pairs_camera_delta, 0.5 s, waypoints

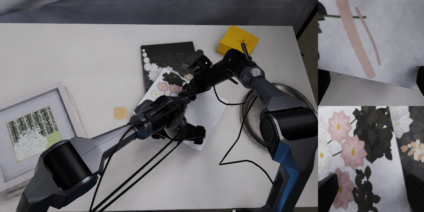R 102 -59 911, -47 26 84, 64 -55 53, 79. L 66 96 846, 21 38 90, 96 10 -26, 100. Camera 860, 4 -42 -91

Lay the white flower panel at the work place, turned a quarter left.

R: position x=+0 y=+77 z=-36 rotation rx=-2.6 ry=-12.0 rz=-22.8 grip=-1 | L: position x=+42 y=+9 z=-28 rotation rx=+5.0 ry=-7.7 rz=-21.6
